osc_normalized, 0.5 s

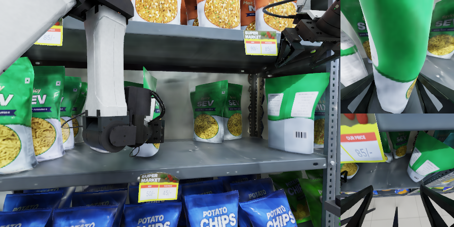R 203 -322 274, 83 -3 -55, -4 -100 0, 98. L 377 60 88, 99 -14 -8, -15 -99 -5, 73. Camera -150 64 156, 99 -16 -3, -16 -99 0

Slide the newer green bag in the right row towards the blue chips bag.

[0.000, 0.000, 0.000, 0.000, 0.000, 0.000, -1.00, 0.015, 0.164, -0.019, 0.000, 0.003, 0.059, -0.41]
